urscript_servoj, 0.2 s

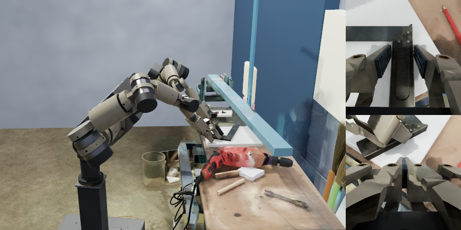R joints 79 92 128 75 -36 20 1, 653 -46 34, 47 45 -76, 69 -72 0, 0. L joints -91 113 27 -67 -111 58 -72, 695 11 38, 60 -14 -79, -24 -97 0, 36. Base. Camera 692 -1762 782, -12 93 -34, 99 13 0
servoj([1.3764, 1.6041, 2.2373, 1.3003, -0.6357, 0.3467, 0.0247]) # right
rq_move(255) # right
servoj([-1.5942, 1.9762, 0.4661, -1.1655, -1.9410, 1.0130, -1.2639]) # left
rq_move(134) # left
set_base([0.000, 0.000, 0.0000])

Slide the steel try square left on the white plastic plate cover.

servoj([-1.6076, 1.9168, 0.4638, -1.2609, -1.9123, 0.9718, -1.2719]) # left
rq_move(186) # left
